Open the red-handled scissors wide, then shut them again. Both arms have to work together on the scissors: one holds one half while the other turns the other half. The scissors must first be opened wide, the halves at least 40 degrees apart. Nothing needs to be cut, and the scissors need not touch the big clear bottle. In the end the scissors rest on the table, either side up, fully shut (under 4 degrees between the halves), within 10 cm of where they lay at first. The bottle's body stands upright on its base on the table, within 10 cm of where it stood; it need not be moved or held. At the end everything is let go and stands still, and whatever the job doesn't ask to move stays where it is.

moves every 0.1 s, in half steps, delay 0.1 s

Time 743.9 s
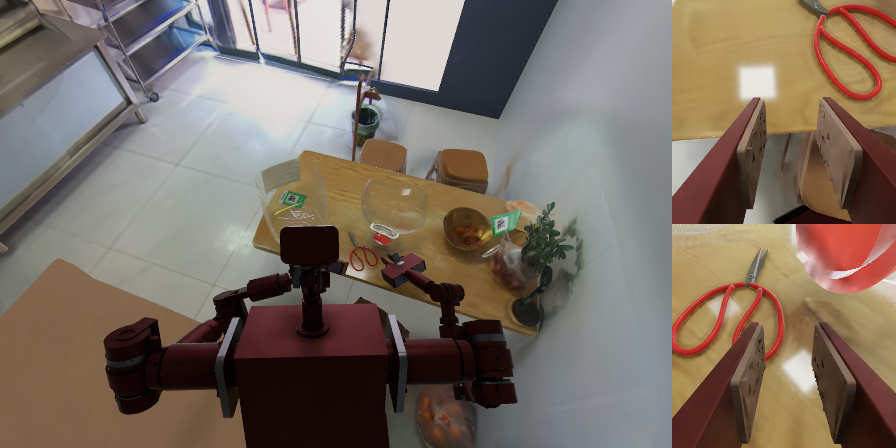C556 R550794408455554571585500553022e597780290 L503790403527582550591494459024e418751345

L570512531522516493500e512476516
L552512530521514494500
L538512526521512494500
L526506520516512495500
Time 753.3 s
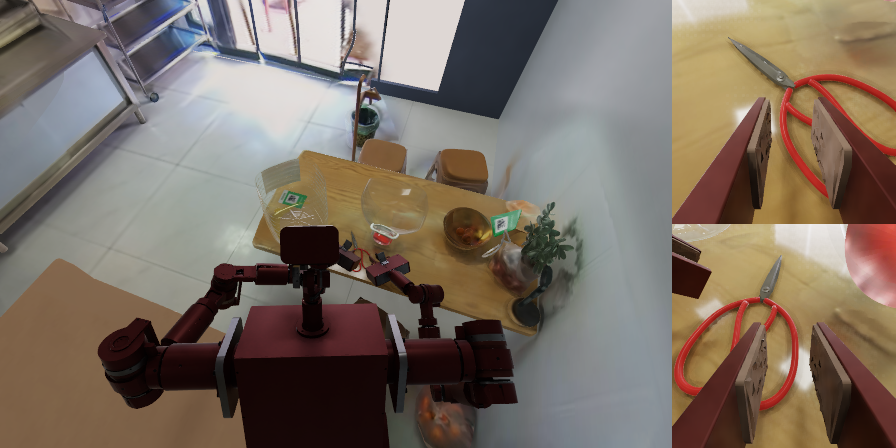C556 R539794409464555575590501543020e581781289 L515795416539572558582501443019e418733358

R530458464 L465458479
R525474470 L471472482
R513488484 L484486492
R503498498 L496496501
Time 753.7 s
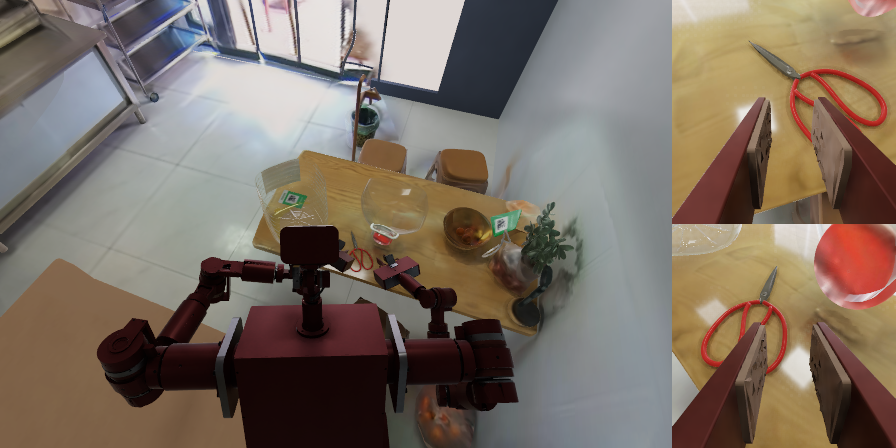C556 R544786402464555575590500543020e584781286 L509787411539572558582501443019e410731362

hold
hold
hold
hold
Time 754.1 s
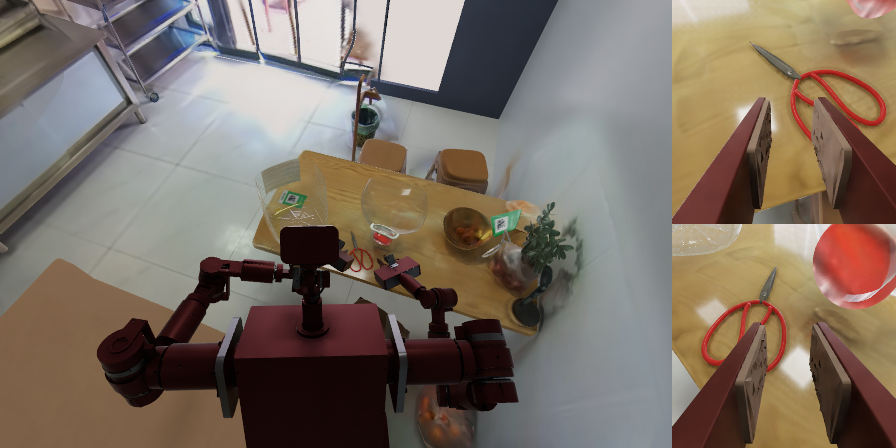C556 R544786402464555575590500543020e585781286 L509787411539572558582501443019e409730362

hold
hold
hold
hold
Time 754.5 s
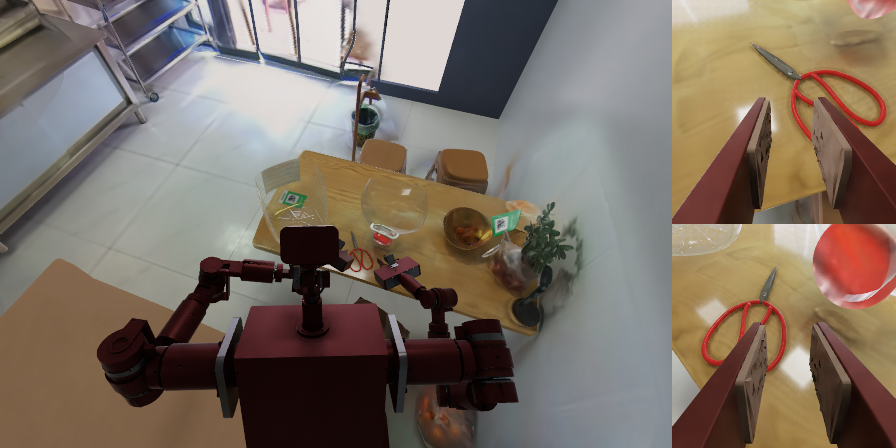C556 R544786402464555576590500543020e585781286 L509786411539572558582501443019e409730362

hold
hold
hold
hold
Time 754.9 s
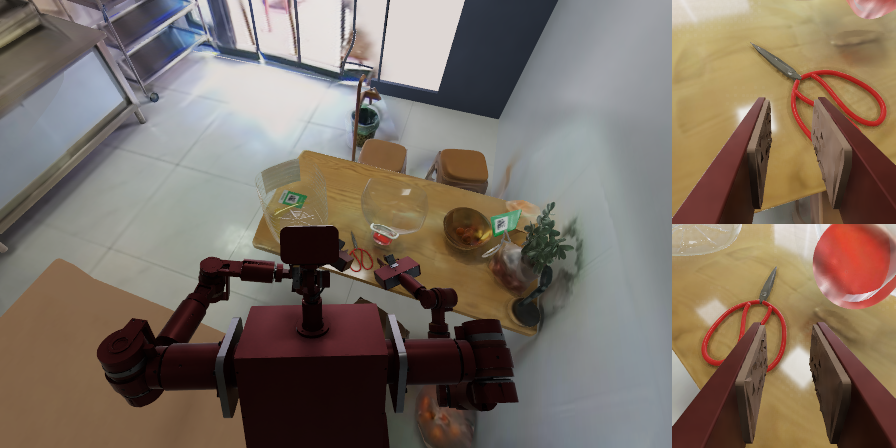C556 R544786402464555575590500543020e585781286 L509786411539572558582501443019e409730362

done
